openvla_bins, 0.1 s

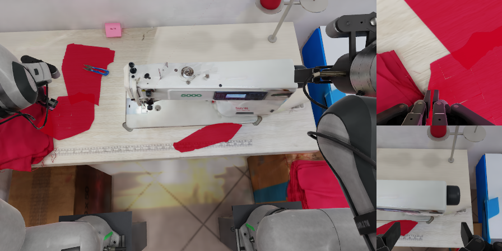R 295 -116 604, -4 -17 99, 100 -6 3, 89. L -493 -67 943, -3 31 95, 93 37 -10, 8. Camera 908, 2 -31 -95

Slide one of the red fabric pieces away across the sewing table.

128 128 128 128 128 128 255 128 128 128 128 128 128 1
